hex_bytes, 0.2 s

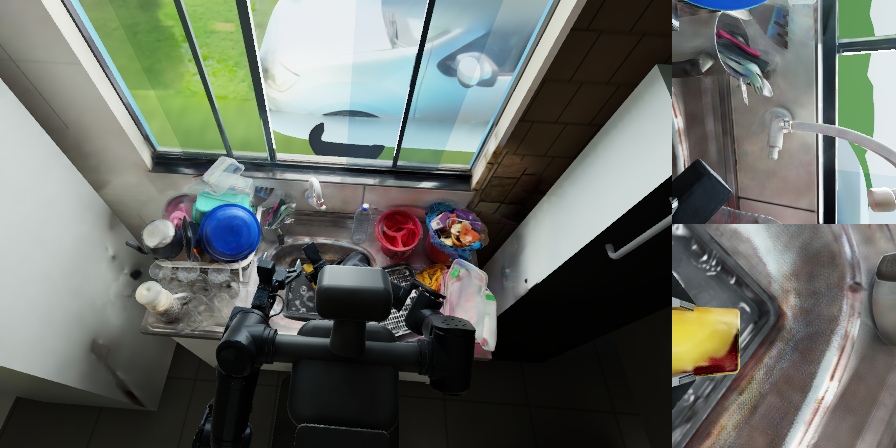R -63 1296 583, -27 84 47, 83 -4 55, 46. L -160 1100 557, 23 24 94, 97 -1 -23, 107. Camera 1385, 1 85 53, 100 -1 0

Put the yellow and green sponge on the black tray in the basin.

7C27AD8C47F98037F7B80800800800800800800000
